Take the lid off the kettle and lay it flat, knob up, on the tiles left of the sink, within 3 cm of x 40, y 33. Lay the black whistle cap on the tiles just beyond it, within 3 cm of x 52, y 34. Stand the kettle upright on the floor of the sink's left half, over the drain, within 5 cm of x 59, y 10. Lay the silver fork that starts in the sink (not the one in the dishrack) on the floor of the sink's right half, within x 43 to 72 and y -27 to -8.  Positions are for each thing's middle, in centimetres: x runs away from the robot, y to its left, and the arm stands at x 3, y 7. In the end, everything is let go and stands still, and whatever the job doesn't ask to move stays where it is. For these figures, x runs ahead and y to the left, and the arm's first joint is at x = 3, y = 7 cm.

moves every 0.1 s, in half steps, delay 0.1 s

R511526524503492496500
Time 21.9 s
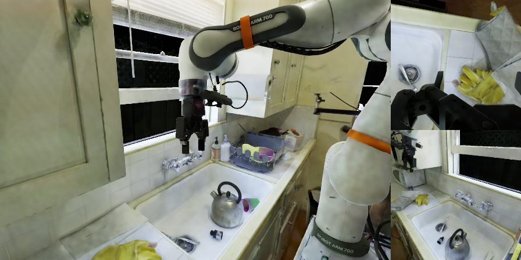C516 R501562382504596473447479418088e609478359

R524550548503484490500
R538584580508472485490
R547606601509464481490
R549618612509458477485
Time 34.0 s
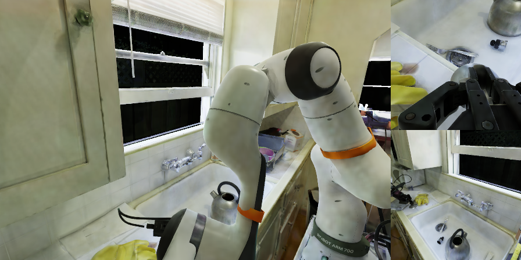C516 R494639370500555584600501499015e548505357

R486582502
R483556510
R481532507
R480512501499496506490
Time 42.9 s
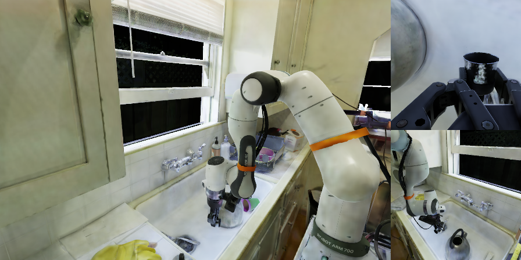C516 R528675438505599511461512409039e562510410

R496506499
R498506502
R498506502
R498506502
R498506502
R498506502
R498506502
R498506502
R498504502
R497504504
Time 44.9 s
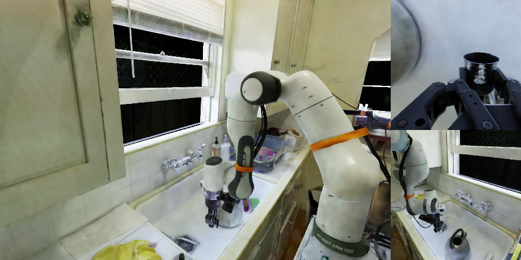C516 R522673435504599510459510409039e562508408

R426372417496502499490
R431370412496502499490
R432378410496500499490
R430390408496500499490
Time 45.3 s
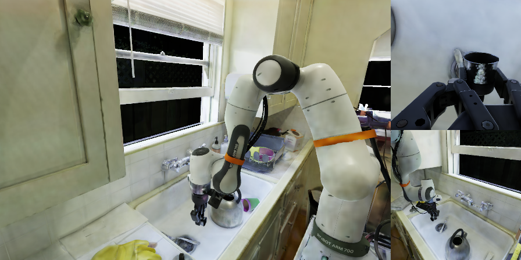C516 R505657422502600507456507410039e566500400

R424410405496502499490
R418426404496502499490
R406446404496502499490
R394460403496504499490
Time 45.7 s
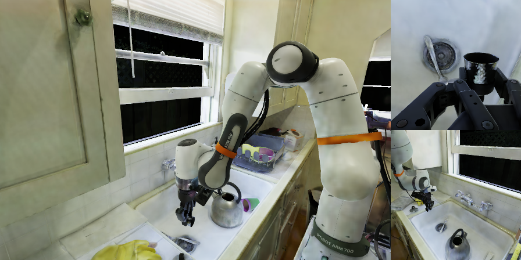C516 R493647408501600504456504410039e567495393

R390478402496508499490
R388494404494508499490
R418534432494508499490
R447566462496508499490
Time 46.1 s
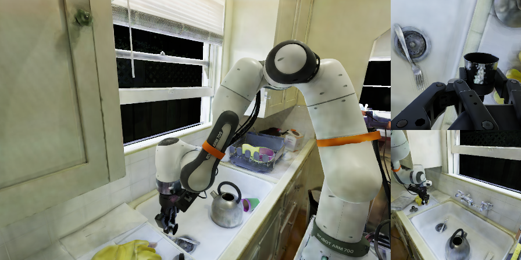C516 R477642392499600502456501410039e562497389

R475578493496508497490
R486576510
R486550516
R486526514
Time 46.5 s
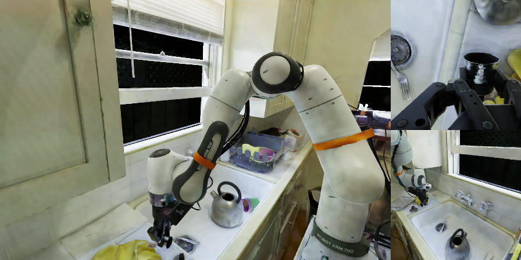C516 R475654388502600498453499412039e555504391

R485506510505502505490
R485496508505502505490
R489498507505500505490
R491498509505500505490
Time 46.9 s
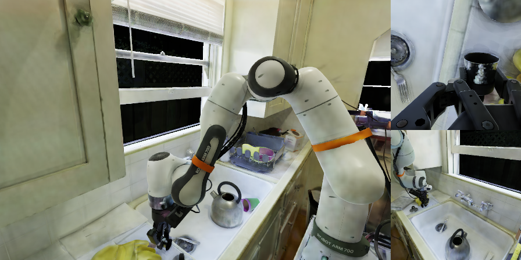C516 R474654388502600498453499412039e553506392

R493498507504502503514
R497498506502502502514
R497498504502500502514
R500498502502500500509
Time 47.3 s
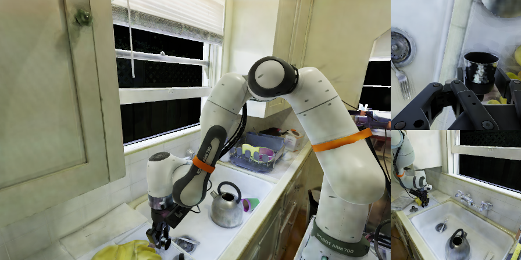C516 R473654389500600500453500412053e553506392

hold
hold
hold
hold
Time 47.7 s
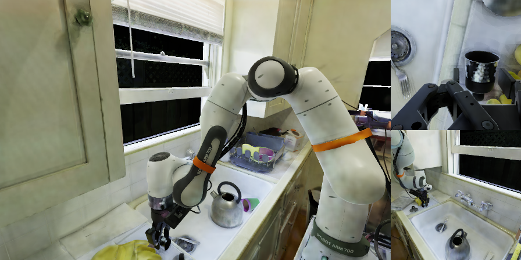C516 R473654389500600500453500412053e554505392

hold
R505462507500498500500
R506424513
R529410556503488508493
R555408596504478515493
R583444630505472519488
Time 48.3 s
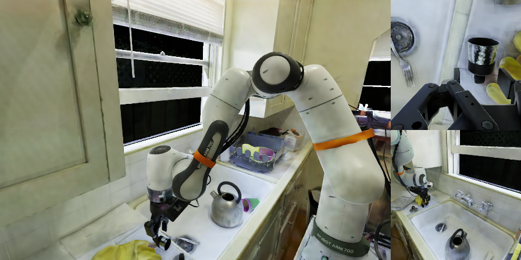C516 R471645396495600503456501410045e558501392

R595478644505468523494
R591536632505468523492
R581578616505468523500
R566616594504470519500
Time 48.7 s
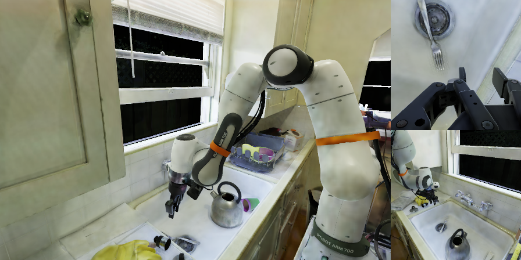C516 R484646420483598506467501405036e566499399

R548642577502472518500
R533660569502476516500
R523670566502476514500
R510660558502478512500
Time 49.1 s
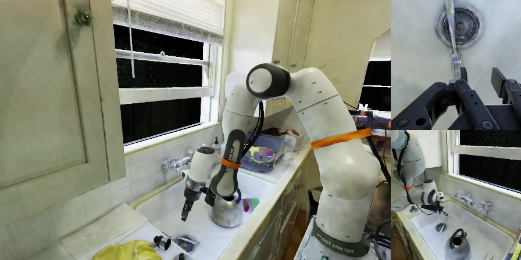C516 R493662431476597506476500403036e562509408

R503646553504480513500
R493600537503486508500
R489560523503490506500
R484526512503492505500
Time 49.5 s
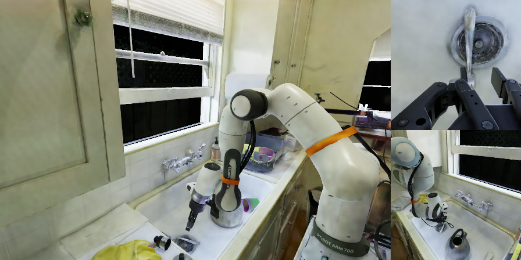C516 R496682437471596504482499402036e555525416

R485506508503492505500
R491502505502494502500
R495502503502494502500
R500504502
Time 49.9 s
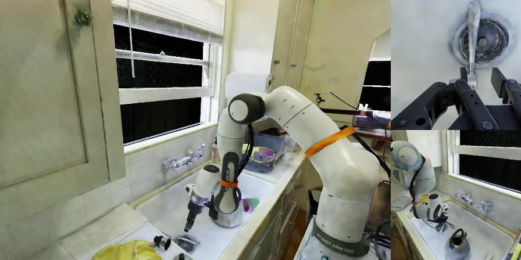C516 R494683438470595505484500401036e553528416

R502504500
R502506500
R502504502
hold
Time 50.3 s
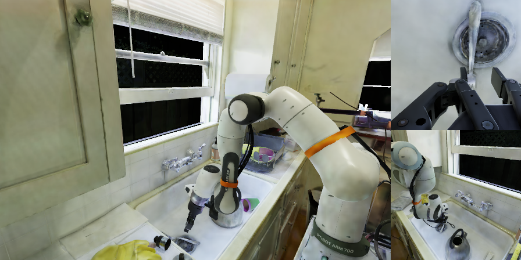C516 R494683438470595505485500401036e553529416

hold
hold
hold
R499500496
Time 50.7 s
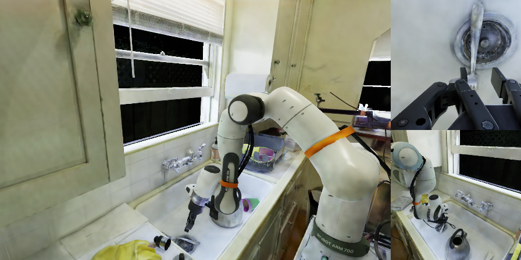C516 R494684439469595505485500401036e554529417

R499500496
R499500496
R499500496
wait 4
R490526501
R478552501
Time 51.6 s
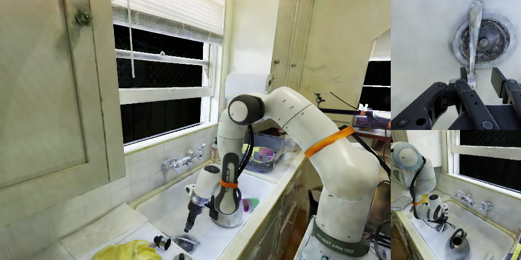C516 R494684438469595505485500401036e553531417

R466578501500498500500
R457598504
R459592505
R465582507
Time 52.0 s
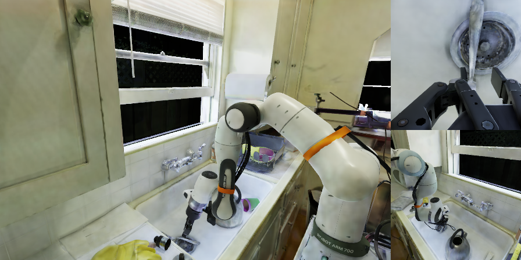C516 R490694438469595503486499401036e551538419

R475554509
R483530510
R487512508
R491504507
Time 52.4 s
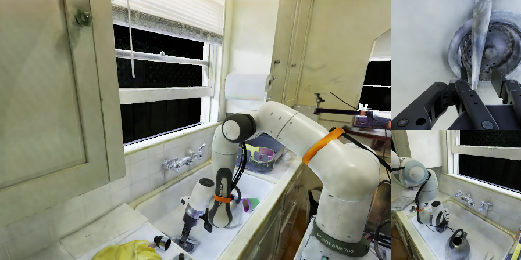C516 R488701438468595503486499401036e549546419

R495502503502500498492
R500502500503500496492
R504502501503500496481
R508502501503500496488
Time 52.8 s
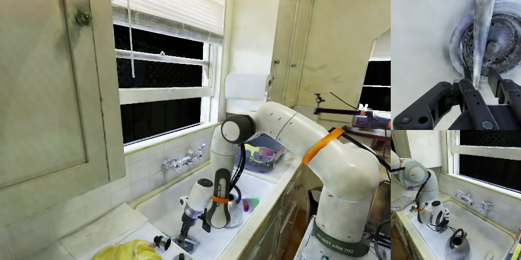C516 R486701438468595504486500401026e548547418

R508502503501500496474
R508500503500500498484
R506498503500500498484
R504498503500500500491
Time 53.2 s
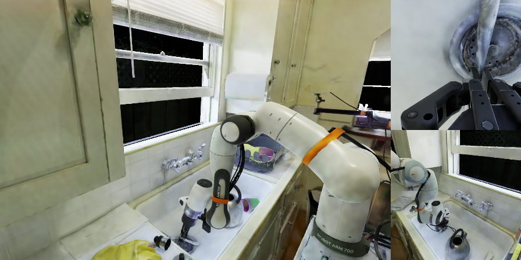C516 R487701439469595505487501401009e548546418

R505476505500500500491
R507454507500500500491
R513434512
R520420513
R522432505
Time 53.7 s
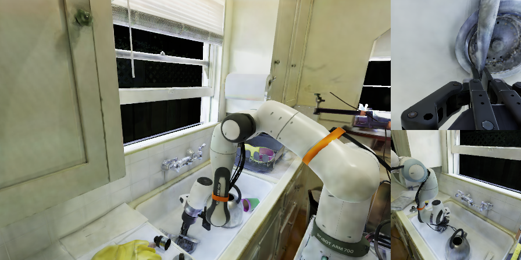C516 R487697442469595506485502401009e549543418

R517450494
R512468485
R507478481
R505482480
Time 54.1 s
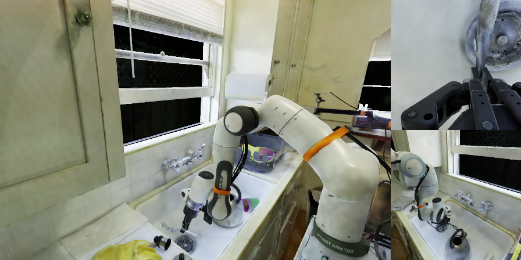C516 R488693443470595507485502401009e551539419

R504482482
R503484490
R503486496
R502492498
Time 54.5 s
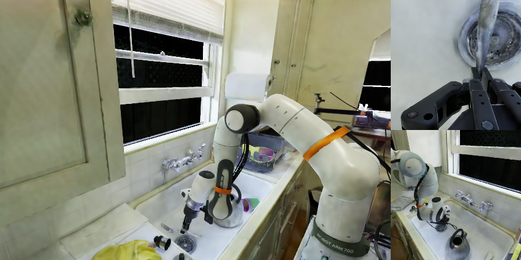C516 R489691441469595505486501401009e552537419

hold
hold
R498504500
R498504500
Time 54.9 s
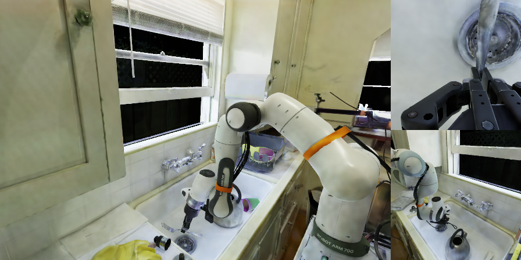C516 R489690441469595505487501401009e552536419

R498504502
R498504502
R498504502
R498504502
R498504502
R498504502
R498504502
R498504502
R498504502
R498504502
R498504502
R498502502
R505502521500520502491
R513500540497540504491
R524498564497566508491
R528496574497582510491
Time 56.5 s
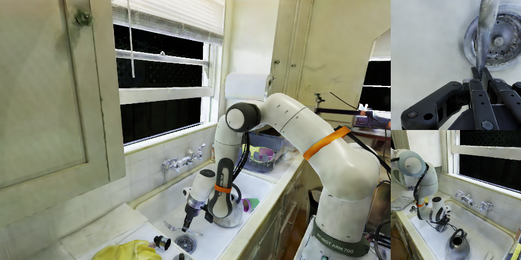C516 R491691446471595508473500404009e551537419

R532494579496592512491
R534492577496594514491
R536490578498596514491
R540490580498596514491
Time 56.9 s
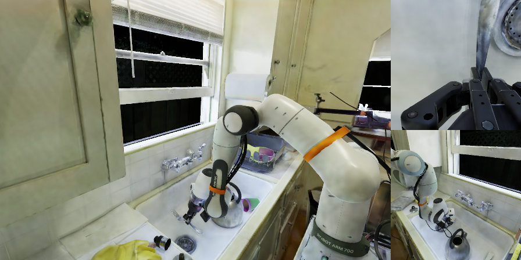C516 R495691458473594518438497422009e549537416

R539492582498598514491
R539494584498598514491
R536496588498598514491
R536500590498598512491
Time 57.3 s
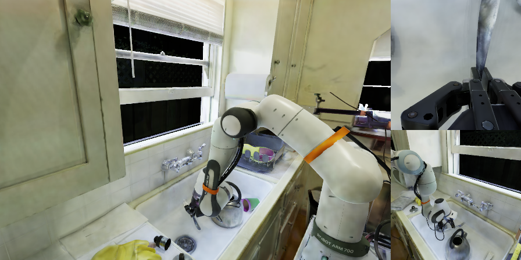C516 R501689472480593530406491466009e546538413

R536504592497596510491
R534506593497596510491
R529510597496598512491
R529512601498598512491
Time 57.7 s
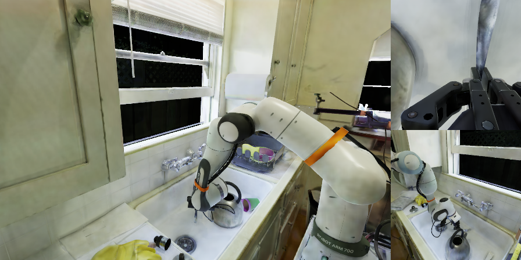C516 R507689485492593535402487513009e542542409

R524530592499590510491
R521546584501584508491
R512558558501558506491
R505566535503534505491
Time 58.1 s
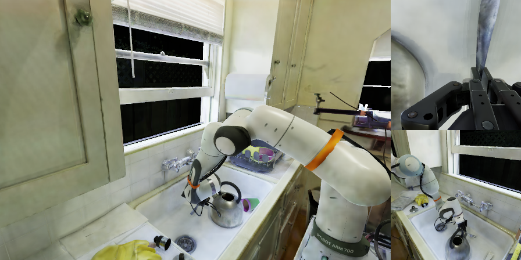C516 R510692497503594534416484551009e538549406

R504552519504518503491
R506534513502512502491
R506514513502510502491
R506502513502510502491
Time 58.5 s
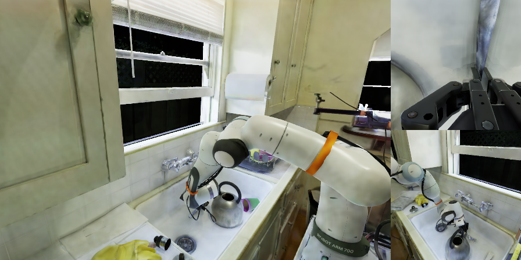C516 R510699498504594535418483554009e537557406

R509502509500510502491
R511502508500508502491
R509502505500506500526
R508502503500504500526
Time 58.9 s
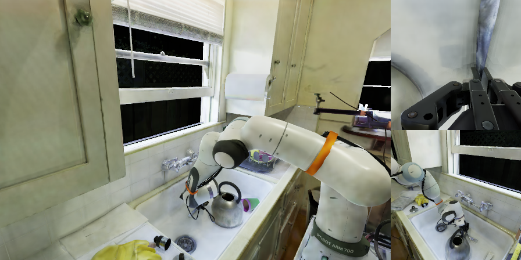C516 R510699499504594535419482557010e537557406

R504502501500502500526
R502500498500502500517
R500500498500500500508
hold
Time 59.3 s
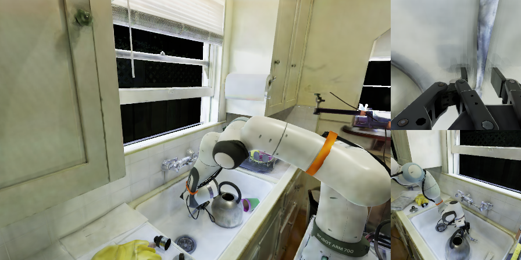C516 R511699499505594535420482558036e537557405

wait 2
R498468486500498500500
R497436475500494500500
R504392458497478495500
R510356443491462493500
R519338434487440490500
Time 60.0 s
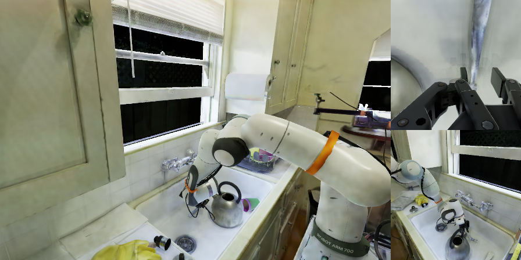C516 R509691497504594535416484552036e538549404

R528332427484424488500
R533336420479414489506
R534340416477410489506
R537342418477408489507
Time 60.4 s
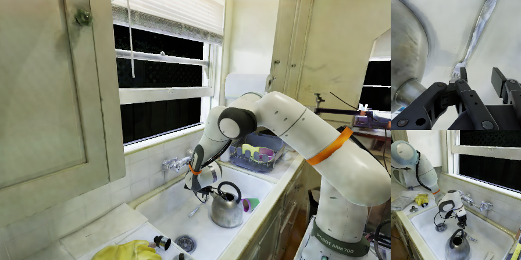C516 R512670492499596529402493520042e546527404

R539346419477406489500
R552354426479406489500
R564364434479406489500
R588378447482404487500
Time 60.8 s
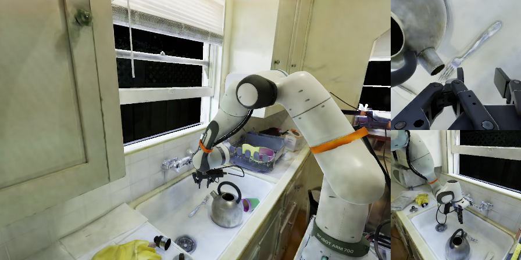C516 R517652484496598517403500477044e561508405

R605390458484404488500
R629408473483406490500
R646422484485408490500
R639438491487418490500
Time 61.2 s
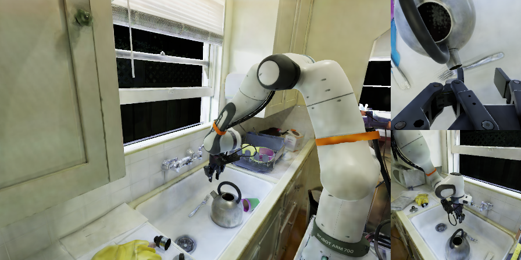C516 R534640482497600505422501438044e576496404

R624448493491426493500
R574462490495448495500
R534472486498466498500
R508478485502478500500
